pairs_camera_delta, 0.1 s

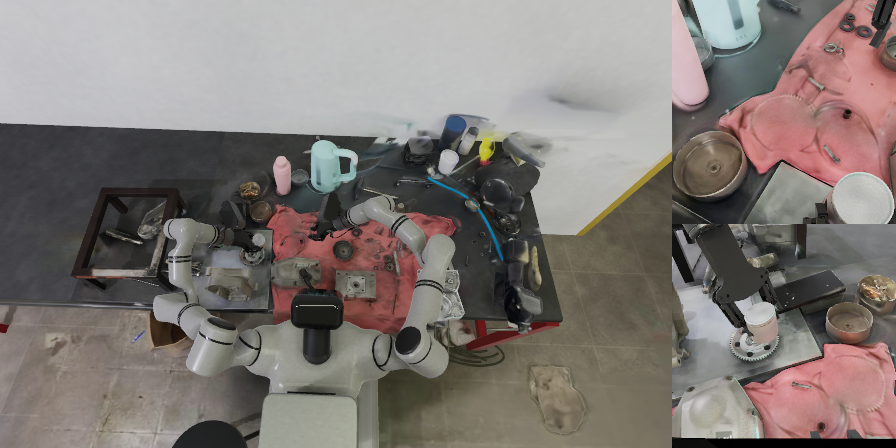R -80 31 1293, -64 25 72, 24 -83 50, 26. L -282 66 1299, 47 16 87, 49 77 -41, 39. Camera 1264, 2 -47 -88

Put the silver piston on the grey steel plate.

R: position x=-13 y=+4 z=+14 rotation rx=-1.0 ry=+6.2 rz=+4.6 grip=-1 | L: position x=-30 y=+19 z=+12 rotation rx=+0.1 ry=-3.7 rz=-5.8 grip=-39
